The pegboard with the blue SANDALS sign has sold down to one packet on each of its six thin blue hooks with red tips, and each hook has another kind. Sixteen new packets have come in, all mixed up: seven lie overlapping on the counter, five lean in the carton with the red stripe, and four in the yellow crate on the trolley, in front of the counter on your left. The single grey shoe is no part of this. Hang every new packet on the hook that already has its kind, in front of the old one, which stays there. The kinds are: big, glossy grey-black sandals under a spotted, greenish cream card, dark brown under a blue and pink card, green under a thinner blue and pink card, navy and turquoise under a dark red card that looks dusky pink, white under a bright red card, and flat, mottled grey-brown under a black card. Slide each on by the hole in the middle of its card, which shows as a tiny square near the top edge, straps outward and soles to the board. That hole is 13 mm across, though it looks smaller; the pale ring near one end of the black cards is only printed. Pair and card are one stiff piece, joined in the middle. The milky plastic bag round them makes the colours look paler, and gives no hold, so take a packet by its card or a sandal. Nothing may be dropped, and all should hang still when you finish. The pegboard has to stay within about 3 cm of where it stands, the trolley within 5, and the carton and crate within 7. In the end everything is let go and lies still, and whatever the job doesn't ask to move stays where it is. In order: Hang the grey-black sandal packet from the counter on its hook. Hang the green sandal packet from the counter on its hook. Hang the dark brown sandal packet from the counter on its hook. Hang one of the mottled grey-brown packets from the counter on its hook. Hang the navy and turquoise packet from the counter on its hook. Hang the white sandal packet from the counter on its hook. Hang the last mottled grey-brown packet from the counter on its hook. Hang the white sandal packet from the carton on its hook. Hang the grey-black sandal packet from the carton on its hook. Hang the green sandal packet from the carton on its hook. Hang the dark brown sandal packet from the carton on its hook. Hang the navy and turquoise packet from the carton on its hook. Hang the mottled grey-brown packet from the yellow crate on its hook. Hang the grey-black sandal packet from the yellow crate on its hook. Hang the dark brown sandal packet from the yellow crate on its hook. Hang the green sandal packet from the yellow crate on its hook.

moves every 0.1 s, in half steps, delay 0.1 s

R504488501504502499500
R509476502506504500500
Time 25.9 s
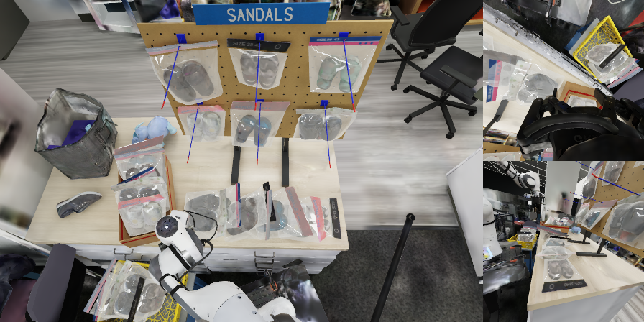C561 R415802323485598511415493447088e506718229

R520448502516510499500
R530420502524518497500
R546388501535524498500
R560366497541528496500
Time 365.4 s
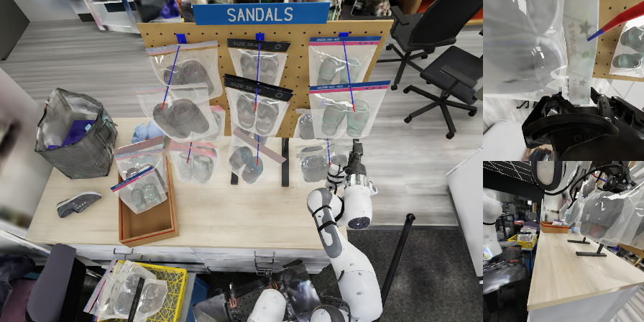C561 R597749406517515597497401515067e556738243

hold
hold
hold
hold
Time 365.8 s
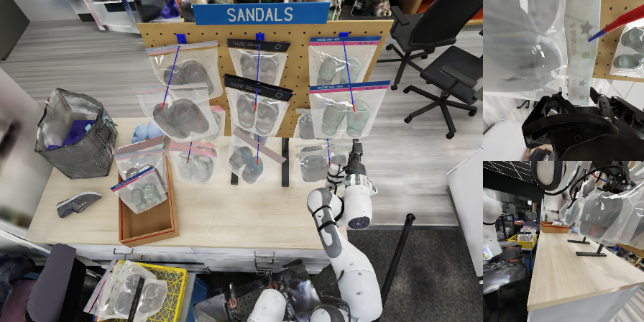C561 R597749406517515597497401516067e556738243

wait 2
R502498491
R499500484
R498500459
R493500435
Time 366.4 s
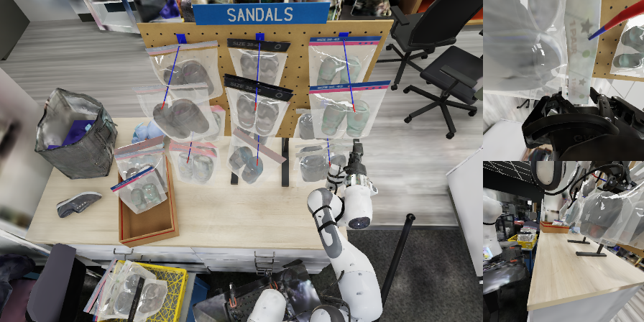C561 R598749406517515597497401516067e556738241

R486500410
R477500396
R473500397
R457496398503494503500
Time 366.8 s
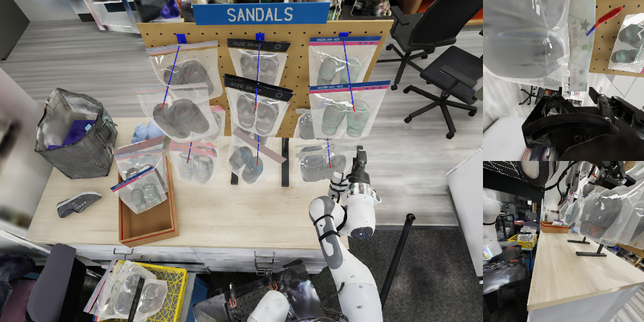C561 R600749395520516597497402517067e553736233

R445492400503492503500
R438490410503492503500
R420484422501490504493
R405482433500488506493
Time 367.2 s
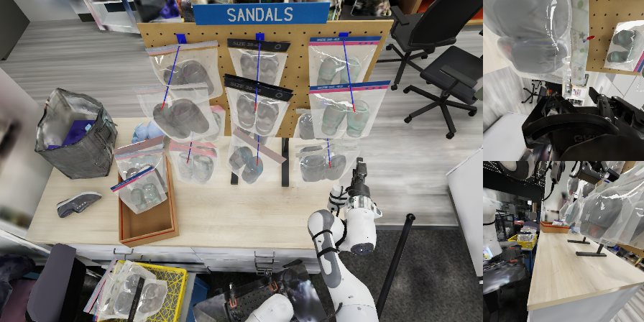C561 R596749383519518597497402519066e548736221

R402480444500488506500
R396480452498488507500
R392480459497488505500
R387480463495490506500
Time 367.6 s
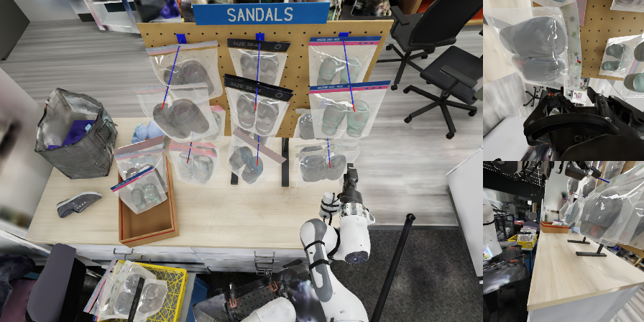C561 R584747377514520597498402521059e542736212

R385480466495490504500
R386482467493492504500
R390484468493492504500
R391486470493492504500
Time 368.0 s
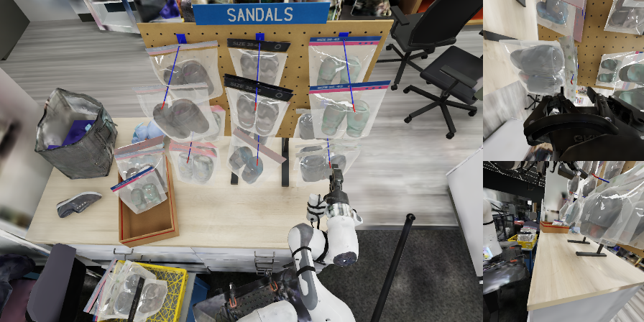C561 R569744374509524597497403524059e534734207

R391488472492494502500
R392490474492494502500
R391494476492496500500
R391498478492496500500
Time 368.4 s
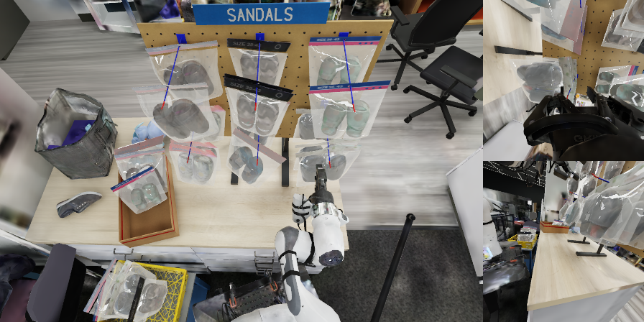C561 R554741373506528596495404529059e526732204

R394500480492496500500
R396504481492498500500
R396504481492498500500e429498478
R397508483491500498500
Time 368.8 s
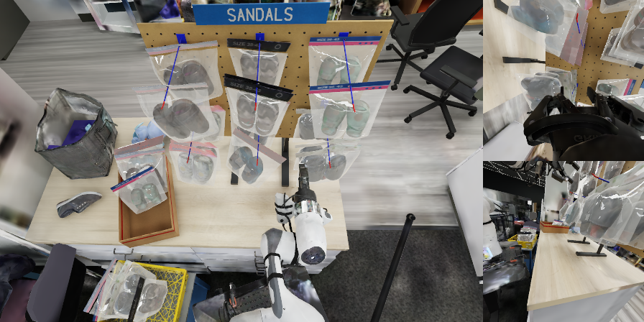C561 R539740373503533594493406533059e518730203

R428508482
R431512485495502497500
R428516488494502500500
R414520490494502500500
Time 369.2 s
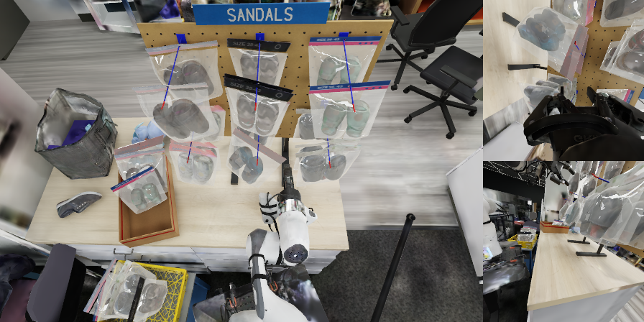C561 R526740373503536593490407536059e510729202

R432516489
R430520490494504502500
R429524492494504502500
R417526494494504502500
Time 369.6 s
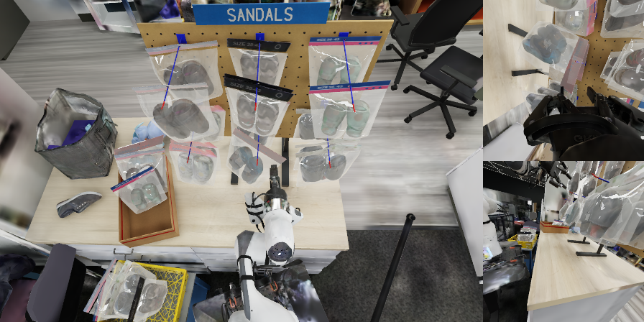C561 R515742373502538592489408538059e505729202

R435524492496504501500
R436526494496506501500
R434528495496506501500
R422532496495506504500
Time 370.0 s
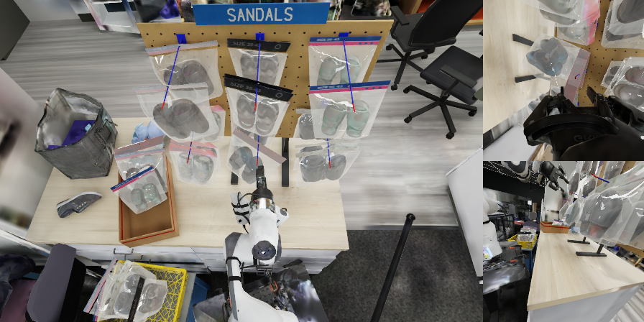C561 R503744374501540592489409540059e500728203

R438528496497506503500
R436530496497506503500
R434532497497506503500
R424534498497506503500
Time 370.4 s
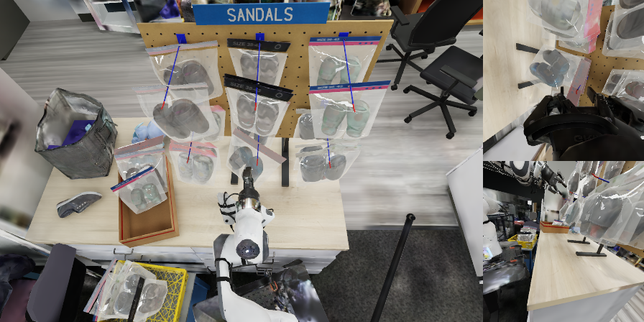C561 R491747374501542591490410542059e494728204

R443528498499506502500
R443528498499506502500
R440528501499508504500
R426532503501508504500
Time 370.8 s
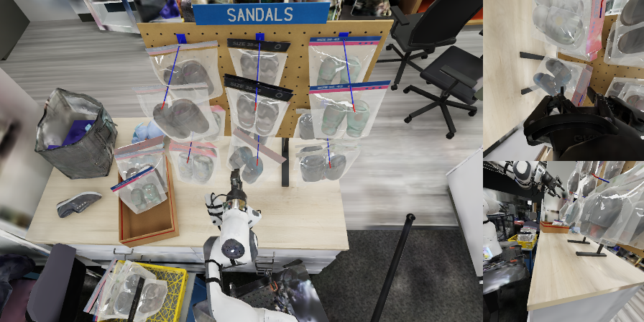C561 R480751375501544590490410544059e489728205

R416532504501506504500
R414532507501506504500
R417528510504506505500
R418526512504506505500
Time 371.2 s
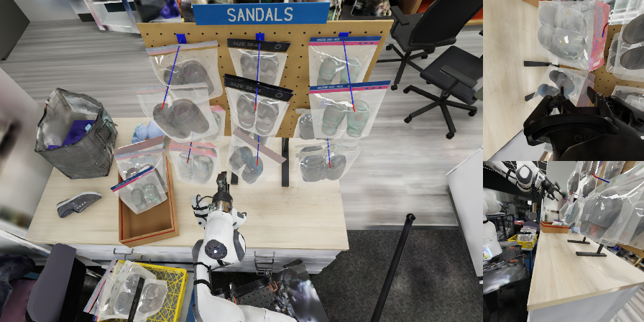C561 R466756375501545589492411545059e483729206

R417528515504506505500
R419526514504506505500
R419528516506504505500
R419528516506504505500
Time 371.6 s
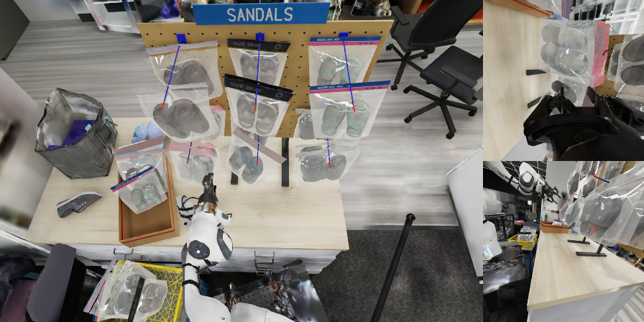C561 R453760375500545589493411545059e475730208

R420528518506504505500
R418530520506504505500
R417530523506502505500
R417532523504502505500
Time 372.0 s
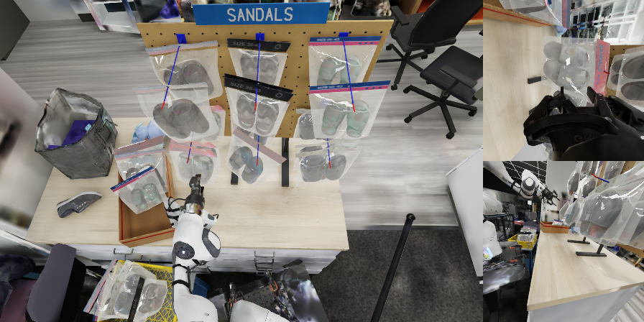C561 R437765377499544590494410544059e467732211

R418534525
R416536527503502503500e433526533
R417538529503500503500
R443528525
